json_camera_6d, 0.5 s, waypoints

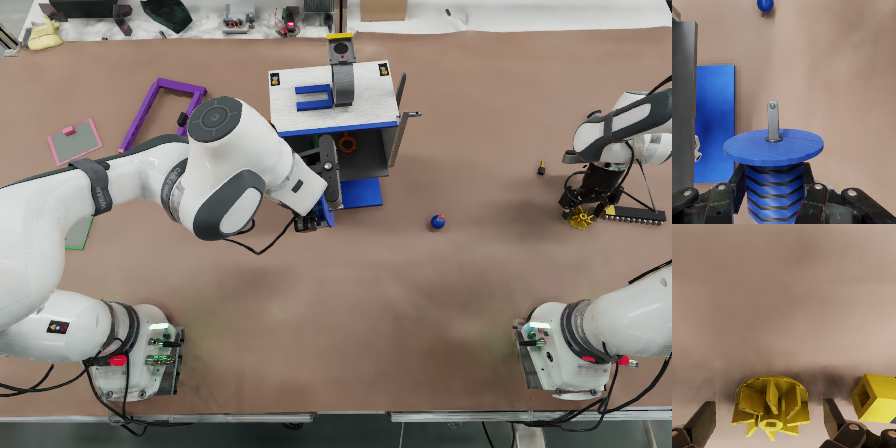R 698 -19 987, 4 77 64, 100 -8 3, 86. L -47 -24 729, 25 31 92, 10 93 -34, 45. Camera 935, -1 -35 -94
{"right": {"position": [0.698, -0.019, 0.987], "rotation": [-0.075, -0.638, 0.767, 0.996, -0.081, 0.030], "gripper": 0.086}, "left": {"position": [-0.047, -0.024, 0.729], "rotation": [0.962, -0.182, -0.203, 0.104, 0.933, -0.344], "gripper": 0.045}}

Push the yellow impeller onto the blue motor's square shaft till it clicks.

{"right": {"position": [0.698, -0.019, 0.986], "rotation": [-0.074, -0.632, 0.772, 0.996, -0.079, 0.031], "gripper": 0.021}, "left": {"position": [-0.047, -0.024, 0.729], "rotation": [0.962, -0.183, -0.202, 0.105, 0.934, -0.342], "gripper": 0.004}}
